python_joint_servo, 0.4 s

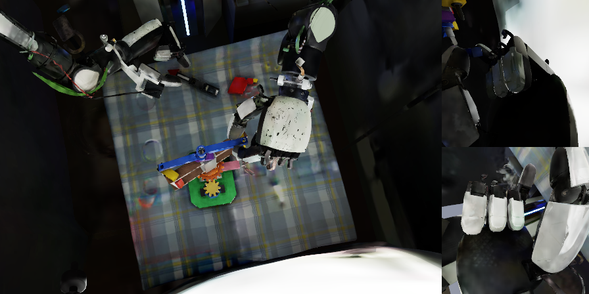R joints -47 -59 53 -93 63 -90, 268 -51 57, 32 40 -86, 78 -63 -1, 27, tips 39 102 72, 40 49 77, 22 77 8, 37 76 -6, 51 75 -20. L joints -1 -61 57 61 27 -38, 497 12 256, 0 -96 -28, 100 0 0, 10, tips 45 -86 65, 42 -48 67, 27 -70 9, 41 -69 -5, 55 -66 -17. Camera 666 -52 1104, -19 5 -98, 23 97 0
right.servo_j([-0.823, -1.031, 0.931, -1.623, 1.098, -1.567])
right.gripper.move(0.027)
right.move_thumb(0.039, 0.102, 0.072)
right.move_index(0.040, 0.049, 0.077)
right.move_middle(0.022, 0.077, 0.008)
right.move_ring(0.037, 0.076, -0.006)
right.move_little(0.051, 0.075, -0.020)
left.servo_j([-0.025, -1.069, 0.991, 1.058, 0.465, -0.668])
left.gripper.move(0.010)
left.move_thumb(0.045, -0.086, 0.065)
left.move_index(0.042, -0.048, 0.067)
left.move_middle(0.027, -0.070, 0.009)
left.move_ring(0.041, -0.069, -0.005)
left.move_little(0.055, -0.066, -0.017)

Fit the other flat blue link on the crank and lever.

right.gripper.move(0.034)
left.servo_j([-0.042, -1.095, 1.010, 0.943, 0.506, -0.567])
left.gripper.move(0.000)
left.move_index(0.042, -0.047, 0.067)
